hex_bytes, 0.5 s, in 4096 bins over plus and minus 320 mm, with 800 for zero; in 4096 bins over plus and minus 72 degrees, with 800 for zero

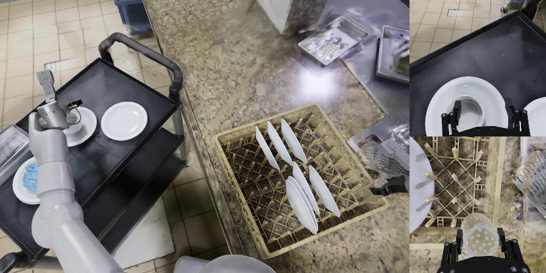R 590 838 279, -2 95 31, 88 -13 45, 53. L -547 852 617, -31 68 67, 91 -1 42, 69. Camera 1041, 0 87 49, 100 0 0

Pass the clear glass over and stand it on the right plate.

8108418027AB7E67C6D59800800800800800800012
